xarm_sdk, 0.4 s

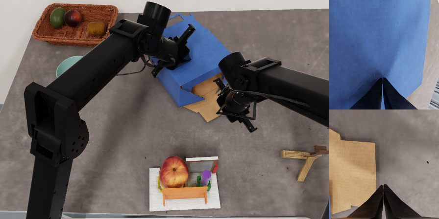R 368 -144 36, 17 11 -98, -85 -49 -20, 0. L 502 -35 133, 34 -59 -73, 33 -65 68, 0. Camera -1 1 710, 50 5 -87, 0 -100 -5
right.set_servo_cartesian([368.0, -143.6, 35.8, -168.3, 0.4, -60.1])
right.set_gripper_position(0)
left.set_servo_cartesian([501.7, -34.8, 133.3, 136.9, -1.5, 28.5])
left.set_gripper_position(0)

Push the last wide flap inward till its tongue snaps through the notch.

right.set_servo_cartesian([371.7, -141.2, 14.9, -168.3, 0.4, -60.2])
left.set_servo_cartesian([495.2, -31.9, 118.6, 139.5, 0.0, 28.5])
